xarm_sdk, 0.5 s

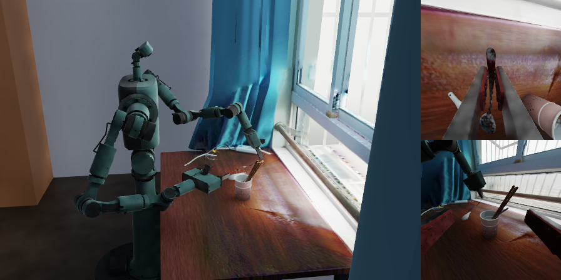R 331 -287 192, 79 61 -1, 61 -79 0, 86. L 595 -7 140, 41 -21 -89, -5 -98 21, 8. Camera 83 -1767 889, 13 93 -34, 99 -14 0
right.set_servo_cartesian([330.9, -287.3, 192.3, 144.4, -89.6, 73.3])
right.set_gripper_position(850)
left.set_servo_cartesian([595.4, -6.6, 139.7, 166.9, -24.1, 2.4])
left.set_gripper_position(76)

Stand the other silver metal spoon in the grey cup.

right.set_servo_cartesian([330.9, -287.4, 192.2, 147.2, -89.5, 70.4])
left.set_servo_cartesian([526.9, -195.0, 254.4, 174.1, -51.2, -38.6])
left.set_gripper_position(0)
